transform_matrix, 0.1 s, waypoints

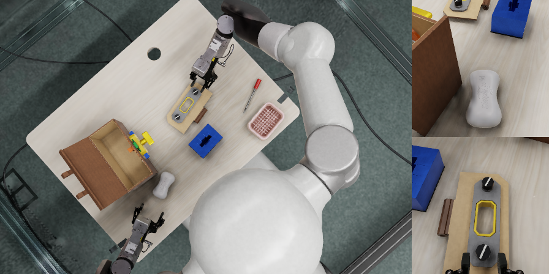R 394 -180 59, -22 73 -65, 96 28 -1, 32. L 181 232 39, 29 -63 -73, -91 -41 -1, 66. Camera 182 -22 1421, 5 -4 -100, -67 -74 0
right matrix: -0.178 0.960 -0.216 0.394 0.625 0.280 0.729 -0.180 0.760 -0.005 -0.650 0.059; gripper: 0.032
left matrix: 0.294 -0.912 0.285 0.181 -0.663 -0.409 -0.626 0.232 0.688 -0.005 -0.725 0.039; gripper: 0.066

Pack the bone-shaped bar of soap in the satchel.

right matrix: -0.168 0.964 -0.207 0.394 0.626 0.267 0.733 -0.180 0.762 -0.006 -0.648 0.059
left matrix: 0.294 -0.913 0.282 0.182 -0.662 -0.407 -0.629 0.229 0.690 -0.002 -0.724 0.040; gripper: 0.067
